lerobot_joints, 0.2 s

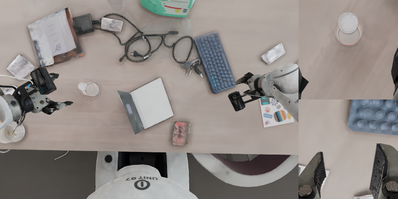R joints 38 -29 -68 -91 -91 -44 -15, 384 -417 91, 4 10 -99, 87 48 8, 46. L joints 107 -21 -109 -122 17 -38 -48, 354 262 251, 36 -61 -71, -87 -50 -1, 84. Camera 301 1 951, 3 -3 -100, 0 -100 3
{"right_j1.pos": 38.4, "right_j2.pos": -29.0, "right_j3.pos": -67.8, "right_j4.pos": -91.1, "right_j5.pos": -90.5, "right_j6.pos": -44.4, "right_j7.pos": -14.9, "right_grip.pos": 38, "left_j1.pos": 107.0, "left_j2.pos": -20.9, "left_j3.pos": -109.5, "left_j4.pos": -121.8, "left_j5.pos": 17.5, "left_j6.pos": -37.6, "left_j7.pos": -48.0, "left_grip.pos": 70}

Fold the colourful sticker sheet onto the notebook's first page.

{"right_j1.pos": 36.0, "right_j2.pos": -29.1, "right_j3.pos": -67.5, "right_j4.pos": -85.4, "right_j5.pos": -87.1, "right_j6.pos": -45.7, "right_j7.pos": -13.7, "right_grip.pos": 37, "left_j1.pos": 107.0, "left_j2.pos": -20.9, "left_j3.pos": -109.5, "left_j4.pos": -121.8, "left_j5.pos": 17.5, "left_j6.pos": -37.6, "left_j7.pos": -48.0, "left_grip.pos": 71}
